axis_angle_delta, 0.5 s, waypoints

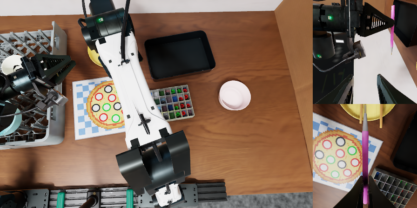R 398 -120 185, 19 7 -98, 49 -87 3, 6. L 387 20 249, 44 -90 -3, 12 9 -99, 30. Camera 135 -204 699, 27 -3 -96, -4 -100 2

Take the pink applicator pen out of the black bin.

right position: -1.6 4.5 4.6; rotation: 0.63 -0.71 0.31 6.5; gripper: 0.0
left position: 2.3 -3.5 -1.6; rotation: 0.22 -0.42 0.88 1.5; gripper: 3.0
